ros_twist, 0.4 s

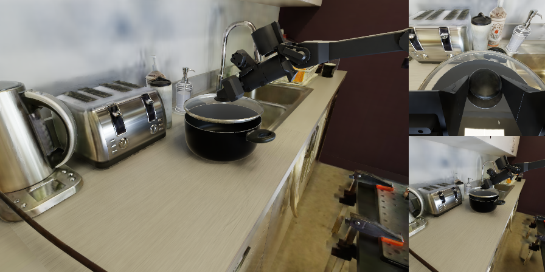R 608 22 183, 85 3 -52, 4 -100 -1, 42. Camera 281 609 376, 50 -74 -45, -83 -56 1

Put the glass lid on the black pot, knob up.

twist: {linear: {x: 0.003, y: 0.001, z: -0.018}, angular: {x: 0.01, y: 0.10, z: -0.02}}
gripper: {position: 0.000}
